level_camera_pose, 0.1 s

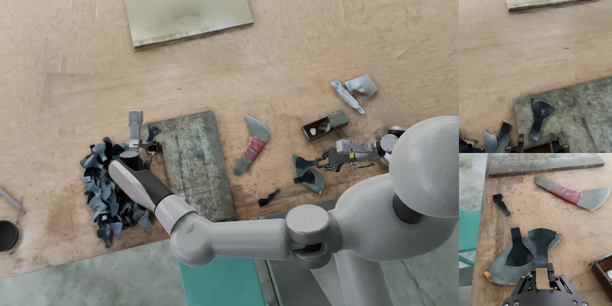R 334 1330 370, -80 60 -6, -7 0 100, 18. L -298 1324 444, 1 81 59, 100 0 -1, 43. Camera 1379, 0 96 29, 100 0 0
R583832342420560494493500600018 L425831361501581559600500499043

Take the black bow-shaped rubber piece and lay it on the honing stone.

R583834343420560494493500600000 L425831361500581559600500499044
